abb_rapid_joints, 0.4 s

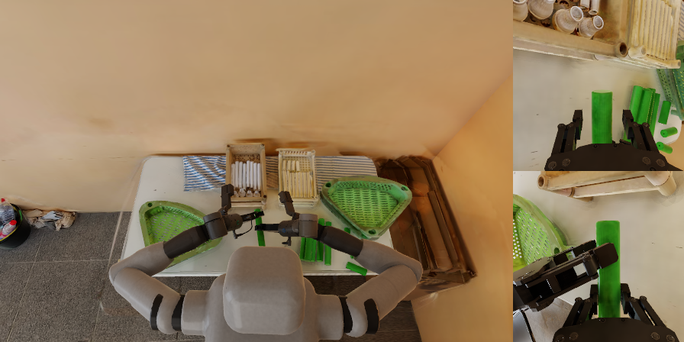R joints 46 49 -67 -124 134 22 -53, 335 -1 120, 25 58 -77, 13 -81 -57, 26. L joints -33 45 53 -125 -127 9 60, 383 18 131, 44 -51 -74, 9 -80 60, 49. Camera -87 22 1259, 52 0 -86, 1 -100 1
T_ROB_R: MoveAbsJ [46.3,48.6,-67.5,-123.8,134.4,21.6,-52.9], vmax, fine, tool0;
T_ROB_R: g_MoveTo 26.5;
T_ROB_L: MoveAbsJ [-33.0,45.4,53.1,-125.2,-127.4,8.7,60.5], vmax, fine, tool0;
T_ROB_L: g_MoveTo 49.4;

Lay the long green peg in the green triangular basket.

T_ROB_R: MoveAbsJ [46.3,48.6,-67.4,-123.8,134.4,21.5,-53.0], vmax, fine, tool0;
T_ROB_R: g_MoveTo 5.4;
T_ROB_L: MoveAbsJ [-32.5,44.3,54.2,-124.3,-125.6,8.4,59.8], vmax, fine, tool0;
T_ROB_L: g_MoveTo 6.2;
